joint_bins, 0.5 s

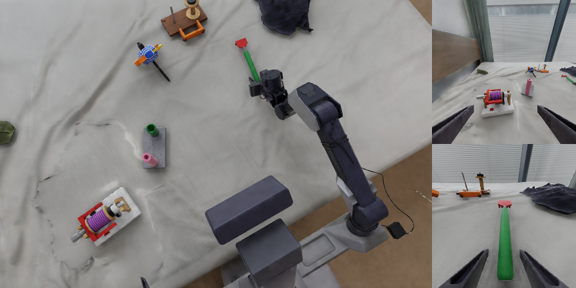R joints -1 139 -79 -49 -6 3, 577 -360 23, 80 -11 -60, -14 -99 0, 48. L joints 0 0 -1 -3 0 0, 150 329 290, 92 -3 -39, -2 -100 1, 95. Camera 222 29 1070, 19 -11 -98, -50 -87 0

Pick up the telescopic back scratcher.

128 133 118 133 129 127 12 128 128 128 128 128 128 255
